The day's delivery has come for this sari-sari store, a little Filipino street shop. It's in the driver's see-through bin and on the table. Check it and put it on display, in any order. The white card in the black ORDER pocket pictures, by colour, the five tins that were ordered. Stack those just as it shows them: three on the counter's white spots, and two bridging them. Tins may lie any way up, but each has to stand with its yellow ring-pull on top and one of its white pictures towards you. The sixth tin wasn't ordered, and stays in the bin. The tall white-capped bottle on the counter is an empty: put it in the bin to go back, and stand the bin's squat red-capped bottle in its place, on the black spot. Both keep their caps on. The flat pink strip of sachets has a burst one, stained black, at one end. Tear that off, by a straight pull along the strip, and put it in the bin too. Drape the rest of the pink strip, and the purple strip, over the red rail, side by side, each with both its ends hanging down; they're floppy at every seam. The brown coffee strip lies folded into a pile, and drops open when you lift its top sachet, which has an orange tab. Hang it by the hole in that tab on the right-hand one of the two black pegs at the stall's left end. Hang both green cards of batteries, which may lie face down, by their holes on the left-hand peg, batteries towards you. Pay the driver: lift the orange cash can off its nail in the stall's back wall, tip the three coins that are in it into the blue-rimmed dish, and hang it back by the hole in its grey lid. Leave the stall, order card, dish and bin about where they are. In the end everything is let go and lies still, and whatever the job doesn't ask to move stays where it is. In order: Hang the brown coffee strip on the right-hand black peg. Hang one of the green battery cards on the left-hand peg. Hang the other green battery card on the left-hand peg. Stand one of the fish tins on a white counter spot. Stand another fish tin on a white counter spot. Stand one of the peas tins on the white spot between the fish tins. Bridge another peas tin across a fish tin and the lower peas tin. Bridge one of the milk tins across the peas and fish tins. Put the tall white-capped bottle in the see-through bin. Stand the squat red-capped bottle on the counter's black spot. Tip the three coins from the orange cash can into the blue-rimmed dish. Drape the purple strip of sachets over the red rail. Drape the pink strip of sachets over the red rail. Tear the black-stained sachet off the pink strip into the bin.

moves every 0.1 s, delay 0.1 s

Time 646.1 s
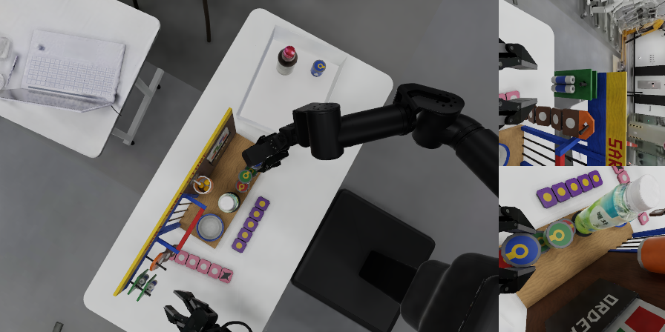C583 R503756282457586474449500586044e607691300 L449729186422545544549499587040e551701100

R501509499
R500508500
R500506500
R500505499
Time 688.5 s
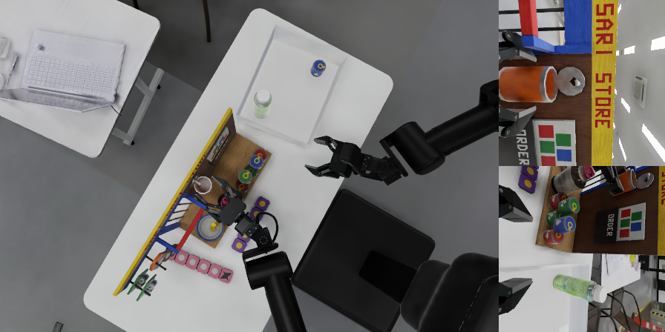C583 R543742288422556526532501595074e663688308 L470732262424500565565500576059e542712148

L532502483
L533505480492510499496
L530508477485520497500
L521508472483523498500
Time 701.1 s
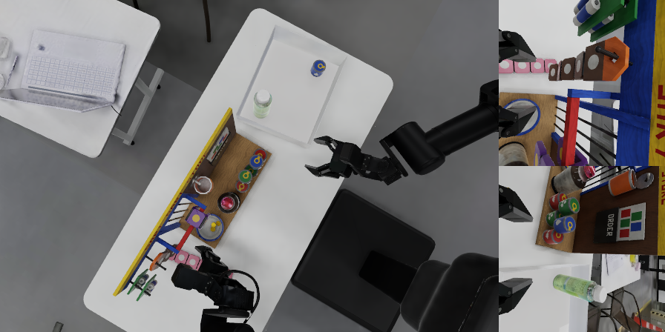C583 R543742288422556526532501595074e663688308 L460744208445580525540499592060e528691122

L496553473498497498500
L497545478498497498500
L498539482498497498500
L498525490
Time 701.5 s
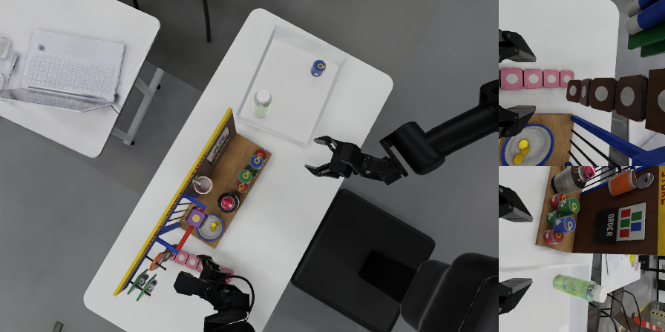C583 R543742288422556526532501595074e663688308 L458762199446581521536500593060e531695119

L501517495
L500507498
L500502499
Le503504502
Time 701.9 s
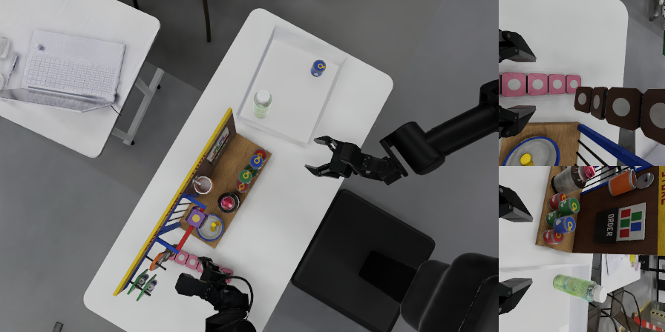C583 R543742288422556526532501595074e663688308 L459766198446582521536500593060e532696120

Le503504502
hold
hold
hold
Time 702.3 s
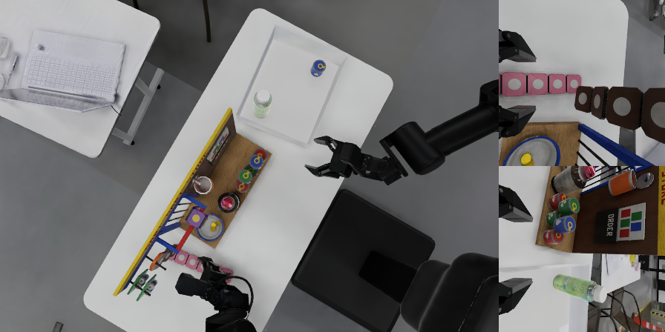C583 R543742288422556526532501595074e663688308 L459767198446582521536500593060e533697120

hold
L498503500
L497507501
L494515503500499500495
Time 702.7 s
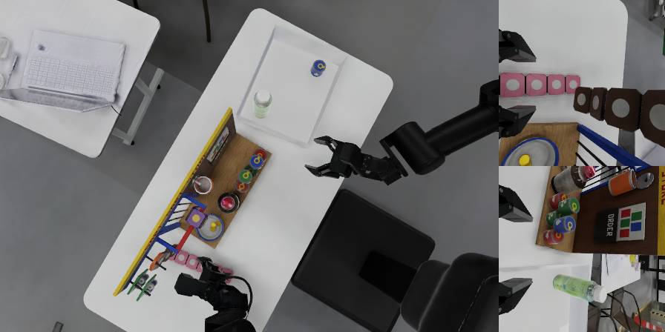C583 R543742288422556526532501595074e663688308 L458768198446582521536500593060e533698121

L491522505500499500495
L491527505
L490528505
L492521504
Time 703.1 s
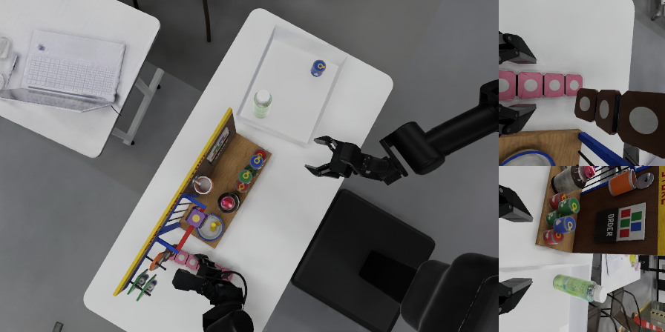C583 R543742288422556526532501595074e663688308 L454778199446582520535500594056e532700127

L496513503
L497505502
L499502502
L500500502500500500468
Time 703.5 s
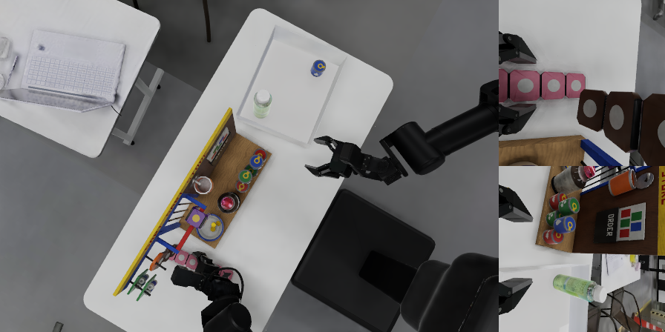C583 R543742288422556526532501595074e663688308 L452781200446582520535500594056e532701130

L500500501500500500468
L500500501500500500479
L500500501500500500482
L500500500500500500481
